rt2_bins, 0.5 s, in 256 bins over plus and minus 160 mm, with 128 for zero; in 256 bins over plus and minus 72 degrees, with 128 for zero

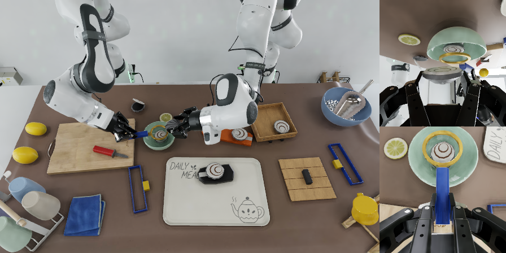R 501 -243 91, -11 56 -82, 98 20 1, 20. L 476 -86 115, -32 -74 -59, 92 -40 0, 64. Camera 1044 -44 891, -58 3 -81, 3 100 1

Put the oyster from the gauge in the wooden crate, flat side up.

0 128 128 128 128 128 128 254 109 221 123 177 108 115 187
